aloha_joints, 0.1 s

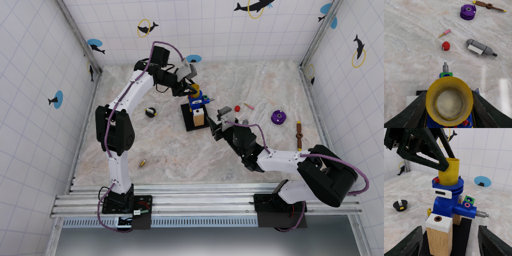R joints 47 78 24 49 14 1, 304 -53 190, 85 52 -9, 52 -85 0, 51. L joints -20 118 109 -50 47 45, 426 28 218, 10 -80 -59, -98 -17 6, 39. Camera -174 2 945, 49 4 -87, 0 -100 -4
[-0.346, 2.058, 1.911, -0.876, 0.816, 0.789, 0.42, 0.817, 1.368, 0.416, 0.850, 0.246, 0.024, 0.55]

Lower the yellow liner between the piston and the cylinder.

[-0.347, 2.018, 1.828, -0.800, 0.821, 0.787, 0.30, 0.817, 1.368, 0.416, 0.850, 0.246, 0.024, 0.54]
